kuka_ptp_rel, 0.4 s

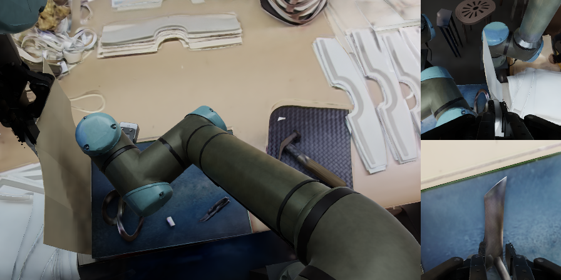R joints 121 -77 117 -130 -90 -130, 353 131 69, 1 0 -100, -31 -95 0, 28. L joints 67 -93 69 -43 -98 -15, 334 203 466, -44 3 -90, 8 100 0, 9. Camera 114 -23 899, 35 -6 -94, -18 -98 0

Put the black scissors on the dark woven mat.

R: PTP_REL {A1 0.21, A2 1.81, A3 0.19, A4 -1.96, A5 0.02, A6 1.11}
R: GRIP(50.2)
L: GRIP(0.1)
